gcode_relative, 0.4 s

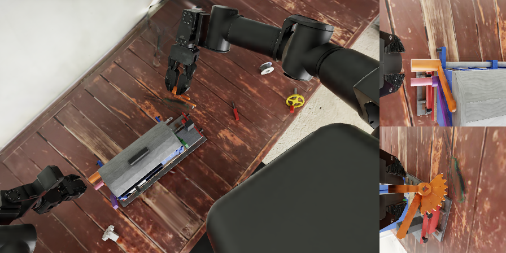R 453 -189 148, -22 62 -75, -97 -23 9, 12. L 477 261 117, -7 -41 -91, -99 17 0, 0. Camera 180 48 953, 18 -20 -96, -75 -66 0

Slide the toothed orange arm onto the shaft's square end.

T1 G91 G1 X-4.1 Y13.3 Z4.0 A6.7 B10.0 C-11.1 S0.0
